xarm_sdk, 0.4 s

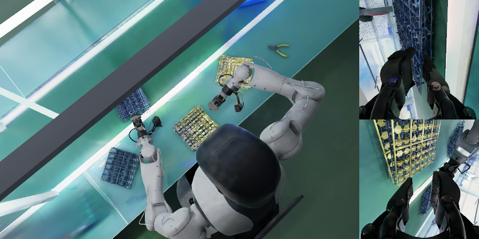R 293 -220 124, -10 83 -55, -6 54 84, 26. L 545 123 44, 90 -27 -33, -32 9 -94, 9. Camera 194 101 1394, 13 -11 -99, -66 -75 0
right.set_servo_cartesian([292.5, -219.8, 123.7, 123.2, -0.2, -173.5])
right.set_gripper_position(181)
left.set_servo_cartesian([545.3, 122.6, 44.1, -109.4, -0.4, -106.8])
left.set_gripper_position(67)

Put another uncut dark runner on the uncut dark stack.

right.set_servo_cartesian([292.6, -219.7, 123.9, 123.2, -0.2, -173.4])
right.set_gripper_position(185)
left.set_servo_cartesian([544.3, 121.5, 65.1, -106.3, -0.6, -106.8])
left.set_gripper_position(0)
